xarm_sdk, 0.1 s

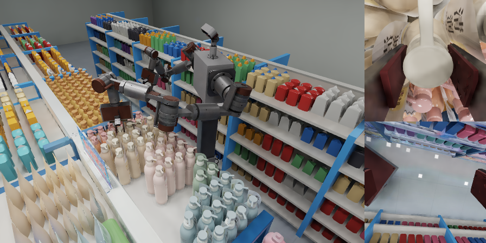R 405 -427 99, 29 3 -96, 60 -79 16, 84. L 609 287 215, 0 1 -100, 100 -4 0, 33. Base. Camera 503 1306 932, -19 -80 -56, -97 23 0
right.set_servo_cartesian([404.5, -426.8, 99.2, 170.6, -14.2, 39.5])
right.set_gripper_position(850)
left.set_servo_cartesian([608.8, 286.7, 214.6, -179.7, -0.6, 87.6])
left.set_gripper_position(330)
base.move(0.0, 0.0, 0.0)

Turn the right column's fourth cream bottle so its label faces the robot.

right.set_servo_cartesian([404.5, -426.7, 99.2, 170.6, -14.1, 39.4])
left.set_servo_cartesian([609.3, 286.0, 210.7, -180.0, -0.5, 87.5])
left.set_gripper_position(462)
